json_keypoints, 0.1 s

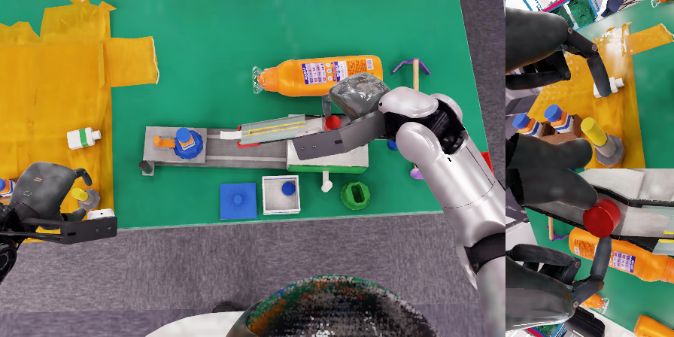R 432 -146 192, -4 14 -99, 90 43 2, 28, tips 26 125 113, 34 127 152, 23 95 76, -2 102 77, -25 106 74. L 308 335 133, 6 -16 -99, -98 16 -9, 45, tips 48 -119 121, 48 -137 149, 20 -97 66, 0 -104 68, -17 -108 66. Camera 145 9 985, 24 0 -97, -1 -100 0
{"right": {"points": [437.1, -162.7, 310.3, 410.6, -156.3, 191.0, 453.8, -135.5, 192.1], "thumb": [26.3, 125.2, 112.9], "index": [34.2, 127.0, 152.0], "middle": [22.7, 95.4, 75.8], "ring": [-2.4, 101.6, 77.4], "little": [-24.8, 105.6, 74.0]}, "left": {"points": [300.8, 353.6, 251.1, 276.2, 339.9, 130.1, 340.1, 329.5, 135.7], "thumb": [48.1, -119.0, 120.9], "index": [48.5, -137.0, 148.8], "middle": [20.3, -97.4, 66.0], "ring": [0.2, -104.3, 67.6], "little": [-16.5, -108.3, 65.7]}}

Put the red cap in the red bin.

{"right": {"points": [434.4, -163.8, 322.9, 412.9, -154.9, 203.3, 451.2, -136.5, 205.4], "thumb": [26.3, 125.2, 113.0], "index": [34.2, 127.5, 152.2]}, "left": {"points": [300.8, 353.8, 251.1, 273.9, 340.4, 129.8, 342.5, 329.3, 135.8], "thumb": [48.0, -119.3, 120.6], "index": [48.4, -136.1, 148.5]}}
